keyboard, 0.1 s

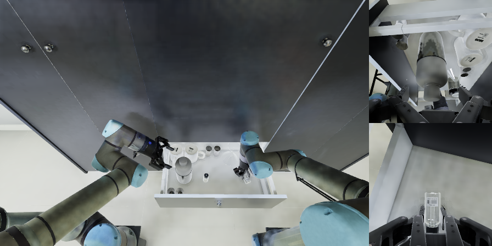R 310 942 367, 13 98 -17, -96 8 -26, 29. L -78 742 377, 73 68 -7, 10 0 99, 87. Camera 977, -2 78 62, 100 3 0

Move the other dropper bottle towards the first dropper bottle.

R> a5 s3 q4 x28
